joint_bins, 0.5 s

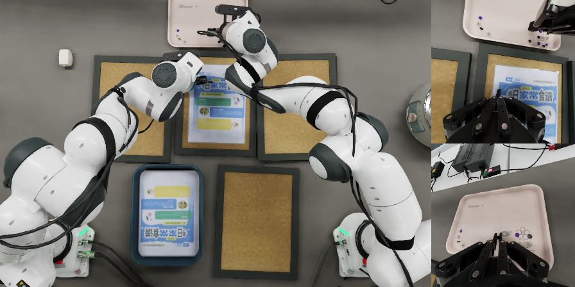R joints 29 72 8 -54 -16 158 44, 748 -17 30, 45 29 -85, 6 -96 -29, 9. L joints -46 41 7 -105 -13 161 -35, 551 75 27, 21 -17 -96, 7 -98 19, 0. Camera 209 -1 1267, 9 0 -100, 0 -100 0

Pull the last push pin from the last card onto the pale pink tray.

129 127 126 126 130 130 127 0 128 128 128 128 128 128 128 0
